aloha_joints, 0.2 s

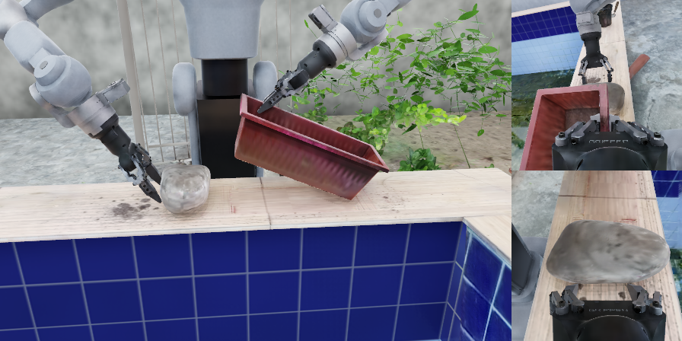R joints -52 34 -15 103 1 -17 -59, 313 -149 23, -2 55 -84, 100 4 0, 78. L joints -37 -6 120 -131 -34 -1 16, 257 75 187, 17 -78 -59, -98 -8 -18, 14. Camera 1175 -8 420, -92 7 -38, 8 100 -1
[-0.653, -0.107, 2.098, -2.290, -0.601, -0.012, 0.280, 0.14, -0.916, 0.599, -0.261, 1.793, 0.022, -0.295, -1.022, 0.76]

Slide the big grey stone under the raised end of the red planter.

[-0.665, -0.050, 2.103, -2.270, -0.581, -0.024, 0.337, 0.00, -0.903, 0.654, -0.281, 1.819, 0.009, -0.333, -1.021, 0.75]
